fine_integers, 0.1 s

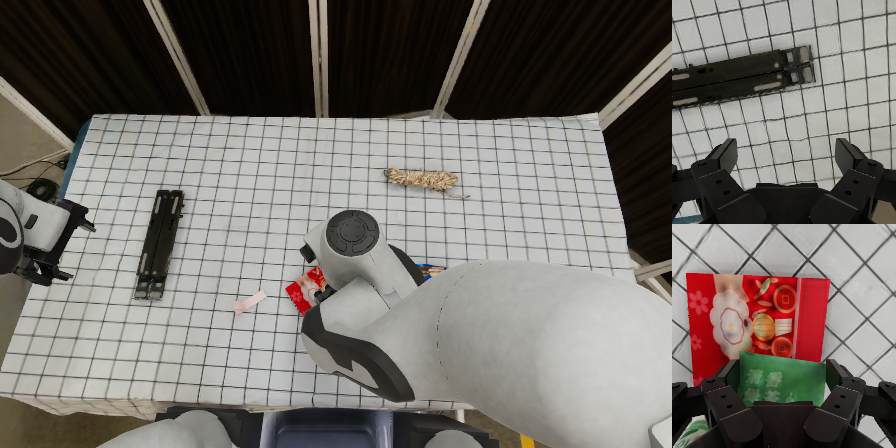R 327 -22 57, -1 1 -100, 68 -74 -1, 74. L 336 478 166, 0 0 -100, -99 16 0, 85. Camera 160 -14 838, 36 3 -93, 7 -100 0
32653,-2176,5701,-29203,-11383,64,7447,33619,47839,16596,-20297,23950,-46,8482

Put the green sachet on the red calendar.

31641,-2327,3178,-29421,-10891,29,3485,33628,47838,16609,-20276,23980,-35,8500
